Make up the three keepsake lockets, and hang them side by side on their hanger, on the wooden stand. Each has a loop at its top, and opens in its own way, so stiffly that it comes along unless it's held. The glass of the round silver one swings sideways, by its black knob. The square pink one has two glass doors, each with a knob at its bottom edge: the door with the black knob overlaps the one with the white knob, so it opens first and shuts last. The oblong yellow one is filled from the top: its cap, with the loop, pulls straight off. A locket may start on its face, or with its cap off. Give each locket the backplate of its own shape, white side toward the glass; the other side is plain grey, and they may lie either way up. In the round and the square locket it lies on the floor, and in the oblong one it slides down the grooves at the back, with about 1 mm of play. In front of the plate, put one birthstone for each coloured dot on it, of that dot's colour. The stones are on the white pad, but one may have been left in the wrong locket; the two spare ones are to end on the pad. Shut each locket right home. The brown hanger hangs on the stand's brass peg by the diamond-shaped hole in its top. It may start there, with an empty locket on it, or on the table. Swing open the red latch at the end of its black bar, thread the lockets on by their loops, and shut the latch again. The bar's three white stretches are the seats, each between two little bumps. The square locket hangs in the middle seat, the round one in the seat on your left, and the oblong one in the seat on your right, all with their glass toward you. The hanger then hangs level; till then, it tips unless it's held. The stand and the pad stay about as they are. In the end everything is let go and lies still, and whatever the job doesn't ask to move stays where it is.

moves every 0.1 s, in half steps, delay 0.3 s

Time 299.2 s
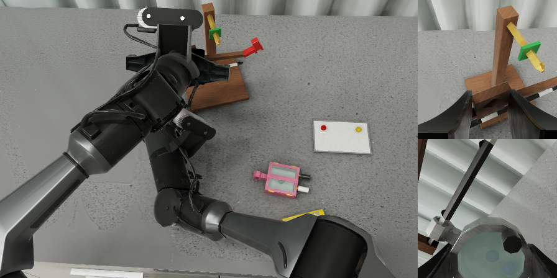C562 R462651353470508595549587508058 L487627359507561579600501490029

hold
R502502500498502502516
R502502500498502502516
R502500500498502502513
hold
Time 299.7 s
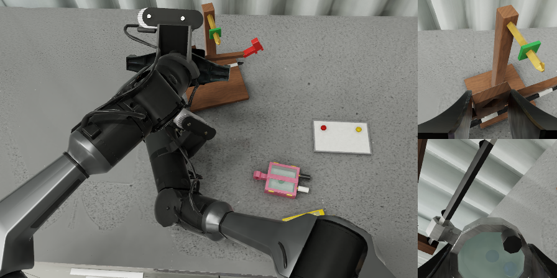C562 R462651353470508595549587508059 L487627359507562578600501490029

hold
hold
hold
hold
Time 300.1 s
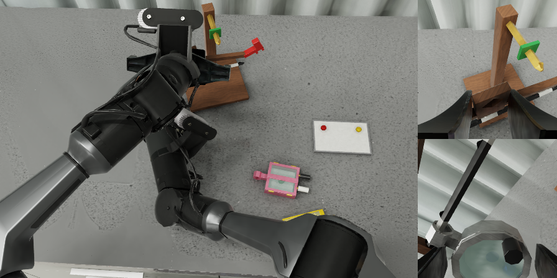C562 R462652353471508595549587508072 L487627359508562578600500490029

R502500480
R507498461
R514500449
R513502441
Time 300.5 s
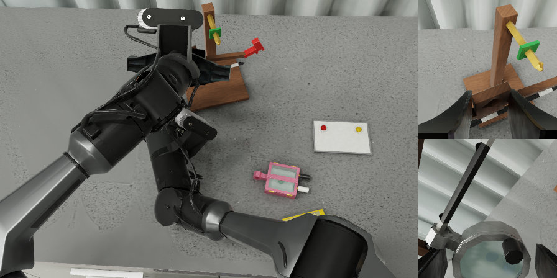C562 R463651353471508595549587507072 L487627359508562578600500490029

R520506450496486482500
R527508464493472464500
R538512473491456447500
R542516476490448433500
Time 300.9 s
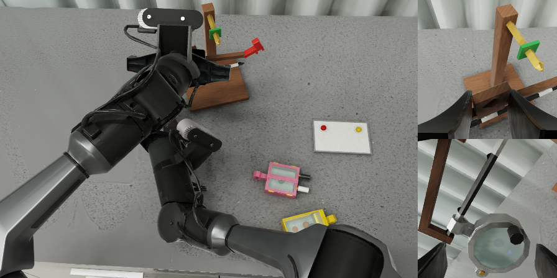C562 R465649346471507595548587508072 L487627359508562578600500490029

R554528473490444425500
R564538469491444422500
R575550466491448420500
R583558463491452418500
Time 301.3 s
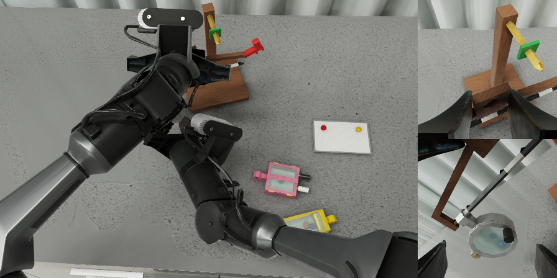C562 R472646340454519587565574518072 L487627359508562578600500490029

R591566460491452420500
R595570460487450423500
R599578458484448425500
R599582456482446425500
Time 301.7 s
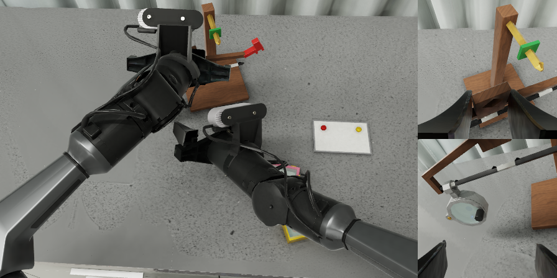C562 R486648334443541571581543539072 L487627359507562578600500490029

R590584454476446430500
R584584453472448430500
R573580456466448435500
R567576458463448437500
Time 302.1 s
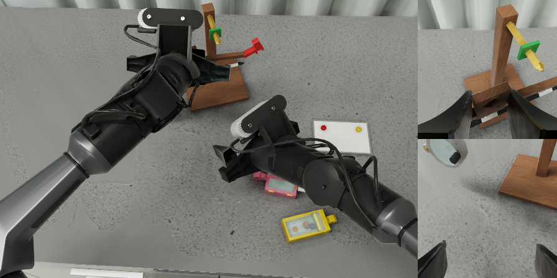C562 R504654329447565555577509563072 L487627359507562578600500490029

R555576461459448439500
R547582462453448440500
R533580463452456450500
R523574464454464458500
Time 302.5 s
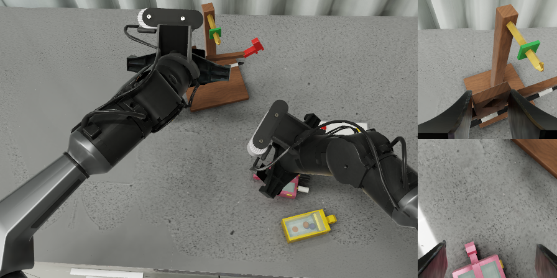C562 R518659324463585537554488583072 L487627359507562578600500490029

R511562465462480475500
R501552466467492487500
R497548466469498495500
R493546466470500497500
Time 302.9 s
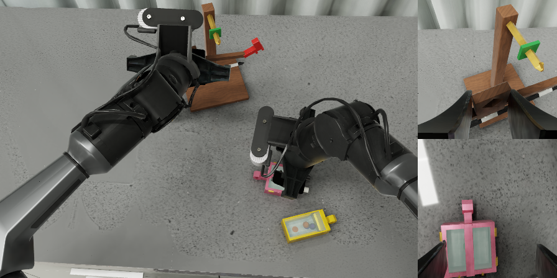C562 R526663323482596521530485594072 L487627359507562578600500490029

R493546466472500498500
R493546464472502498500
R495538470476502498500
R496526476482502500500
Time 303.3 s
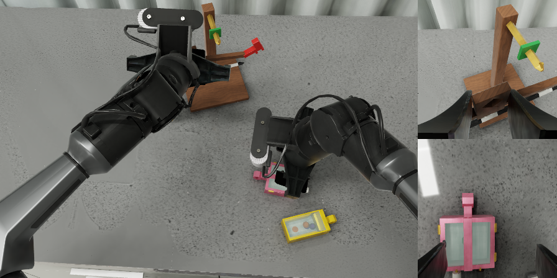C562 R527664323484597518527486595072 L487627359507562578600500490029

R499514484488502501500
R499506490
R499502494
hold
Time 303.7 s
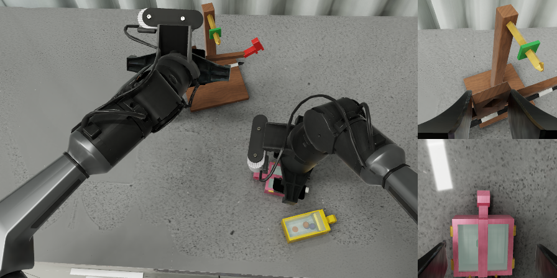C562 R526668320486599509527495596072 L487627359507562578600500490029

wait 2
R500512500500500498500
R500522498498500496500
R500530498496500496500
R500532504498500496500
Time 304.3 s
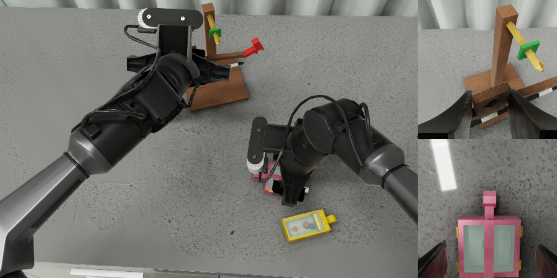C562 R526669319485599507527497596072 L487627359507562578600500490029

R501532506498500496500
R501532508
R501522508
R501512508
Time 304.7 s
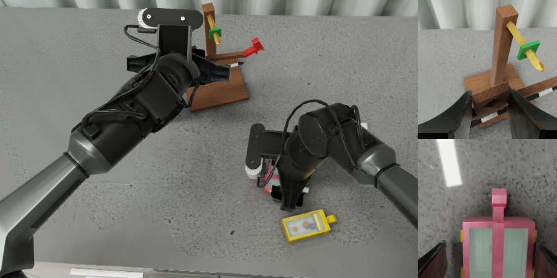C562 R526673317487599503527501596072 L487627359507562578600500490029

R499502508
R501500506
R501500506
R501500506
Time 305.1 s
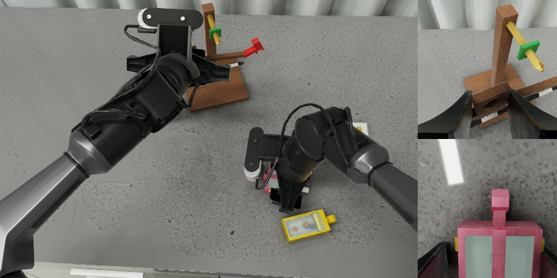C562 R526677317488599502527502596072 L487627359507562578600500490029

R501500506
R500500504
hold
hold
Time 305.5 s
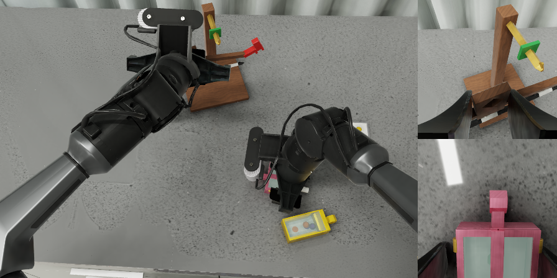C562 R526677318488599502527501596072 L487627359507562578600500490029

R502500500500500500460
R502500500500500500460
R500500500500500498460
R500500498498500498460
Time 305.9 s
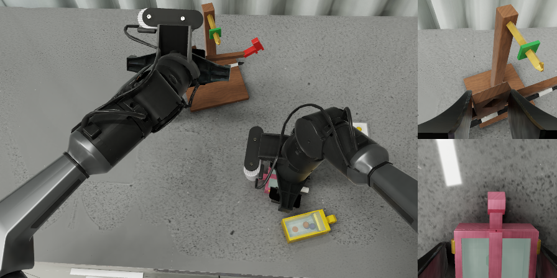C562 R526677318488599503527501596067 L487627359507562578600500490029

R502500500498500500460
hold
hold
hold
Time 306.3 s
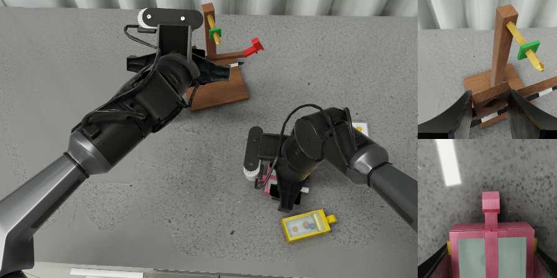C562 R526677318488599503527500596061 L487627359507562578600500490029

hold
R500472502506500503490
R498446502511500507490
R497432512528516520490
R496426524545530530490
R493436539556542541490
R488444553560550549490
R486442569563552553490
R487436579563554557490
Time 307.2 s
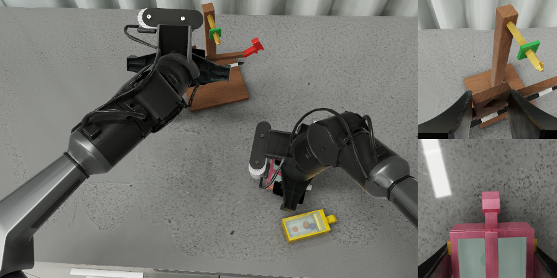C562 R526670319481597517534491594061 L487627359507562578600500490029

R486428590563552559490
R486422596565552561490
R487418602568550565490
R487416603570548566490
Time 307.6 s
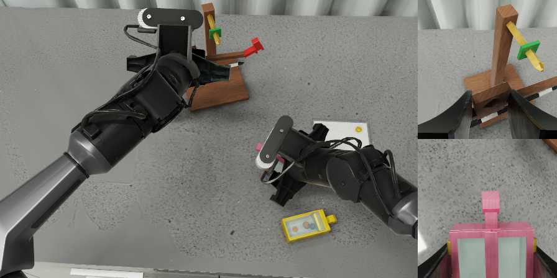C562 R524668326469582548561479576061 L487627359507562578600500490029

R486422600570544566490
R488422595572540564490
R491424583571534560490
R494424571571530558490
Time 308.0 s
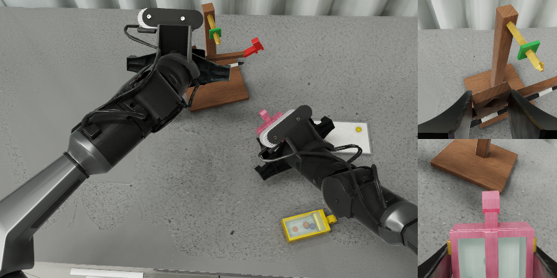C562 R521664341466556576585483550061 L487627359507562578600500490029

R490424567564524547490
R486420569558518539490
R479412564549510528490
R476408552540506521490
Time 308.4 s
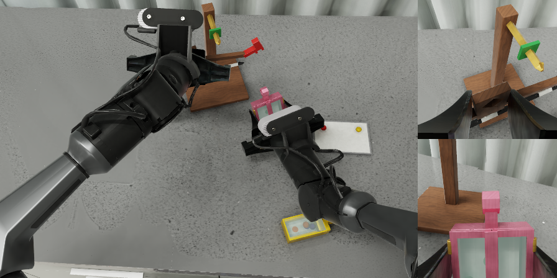C562 R518664354472528592595496530061 L487627359507562578600500490029

R470410529535502513490
R465412511531502511490
R474416502531502509490
R484416499529502510490
